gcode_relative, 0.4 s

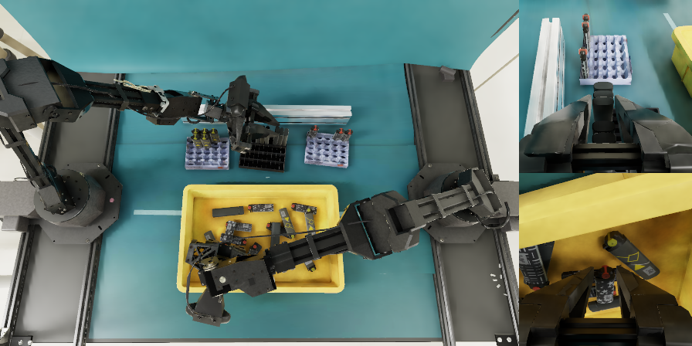R -115 98 26, 30 0 -95, 23 97 7, 21. L 170 -22 94, -11 -92 -38, -99 12 1, 22. Camera -158 24 806, 29 -1 -96, 0 -100 1

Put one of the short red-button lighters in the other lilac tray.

T1 G91 G1 X0.0 Y0.0 Z0.0 A0.0 B0.0 C0.0 S4.3
T2 G91 G1 X-3.2 Y7.9 Z7.3 A-0.1 B0.1 C0.1 S31.8
